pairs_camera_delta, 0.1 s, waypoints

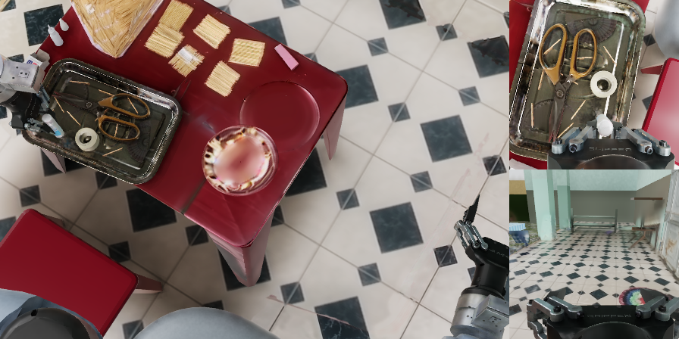R 432 64 1076, 40 -78 47, 91 39 -13, 103. L -391 -82 1231, 17 32 93, -20 94 -28, 19. Camera 1210, 0 -27 -96

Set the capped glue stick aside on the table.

L: position x=+8 y=-10 z=-26 rotation rx=+0.8 ry=-0.1 rz=+0.4 grip=-14
